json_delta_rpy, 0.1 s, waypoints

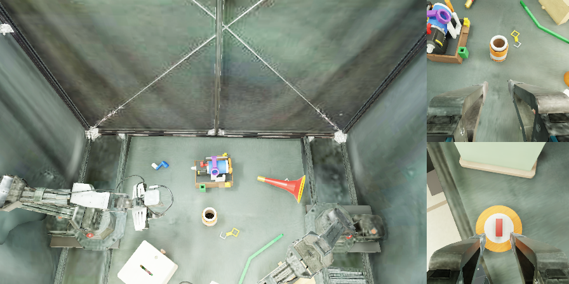R -263 67 64, 20 46 -86, 92 -40 0, 30. L 15 189 228, 9 -64 -76, -99 -16 2, 25. Camera -229 12 1245, 45 0 -89, 2 -100 1

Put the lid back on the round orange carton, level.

{"right": {"position": {"x": 5.8, "y": 6.6, "z": -10.2}, "rotation": {"roll": -0.3, "pitch": 0.0, "yaw": -0.4}}, "left": {"position": {"x": -0.4, "y": 0.4, "z": -0.7}, "rotation": {"roll": -0.1, "pitch": 0.2, "yaw": 0.4}, "grip": 0.49}}
